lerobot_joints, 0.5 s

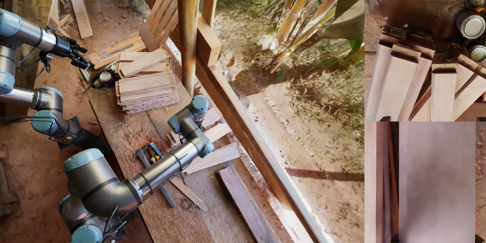R joints 99 -53 74 -111 -90 7, 694 -71 90, -1 0 -100, -2 100 0, 71. L joints 73 -126 113 -103 -82 -16, 375 367 402, 46 1 -89, 0 100 0, 88. Camera 481 -303 1100, 15 27 -95, 87 -50 0
{"right_j1.pos": 98.5, "right_j2.pos": -52.7, "right_j3.pos": 73.9, "right_j4.pos": -110.9, "right_j5.pos": -90.2, "right_j6.pos": 7.3, "right_grip.pos": 81, "left_j1.pos": 72.6, "left_j2.pos": -126.0, "left_j3.pos": 112.9, "left_j4.pos": -103.3, "left_j5.pos": -81.7, "left_j6.pos": -15.7, "left_grip.pos": 100}

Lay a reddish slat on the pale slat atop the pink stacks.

{"right_j1.pos": 101.9, "right_j2.pos": -60.1, "right_j3.pos": 71.0, "right_j4.pos": -100.4, "right_j5.pos": -90.1, "right_j6.pos": 14.6, "right_grip.pos": 69, "left_j1.pos": 72.6, "left_j2.pos": -126.0, "left_j3.pos": 112.9, "left_j4.pos": -103.3, "left_j5.pos": -81.7, "left_j6.pos": -15.7, "left_grip.pos": 100}
